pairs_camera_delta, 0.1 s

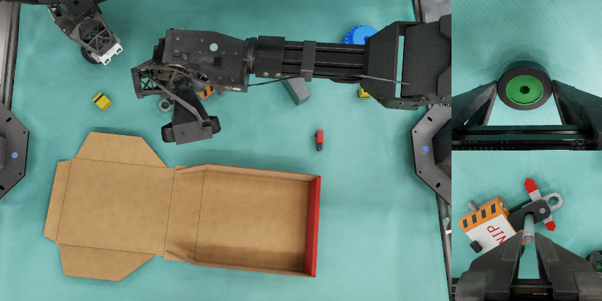R -83 -118 737, -10 8 99, -97 20 -11, 12. L -265 -211 821, -1 21 98, 72 68 -14, 60. Camera 786, 2 -22 -98

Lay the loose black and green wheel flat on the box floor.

R: position x=-1 y=+1 z=+6 rotation rx=-0.1 ry=+0.2 rz=+0.7 grip=-12 | L: position x=+0 y=+0 z=+0 grip=-41
